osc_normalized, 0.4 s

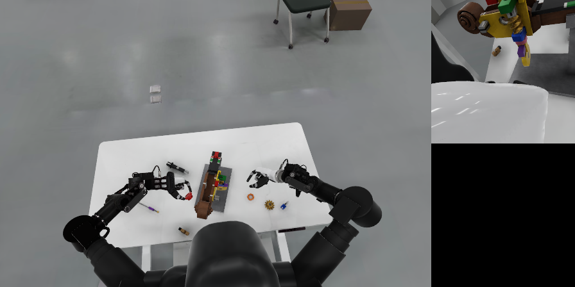R 377 -159 197, -29 84 -45, 92 12 -37, 25, tips -57 134 184, -65 177 196, -55 135 143, -77 133 138, -98 136 136. L 361 122 149, -57 -51 -65, 78 -57 -24, 38, tips 27 130 193, 32 185 203, 30 137 150, 52 135 148, 72 138 148. Camera 2 -7 1229, 50 -1 -87, -6 -100 -2

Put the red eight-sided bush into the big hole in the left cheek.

[0.000, 0.000, 0.000, 0.000, 0.000, 0.000, 0.32, 0.000, 0.000, 0.000, 0.000, 0.000, 0.000, 0.000, 0.000, 0.000, 0.000, 0.000, 0.000, 0.000, 0.000, 0.000, 0.086, -0.148, 0.224, -0.174, 0.584, 0.515, 1.00, 0.000, 0.000, 0.000, 0.000, 0.000, 0.000, 0.000, 0.000, 0.000, 0.000, 0.000, 0.000, 0.000, 0.000, 0.000]
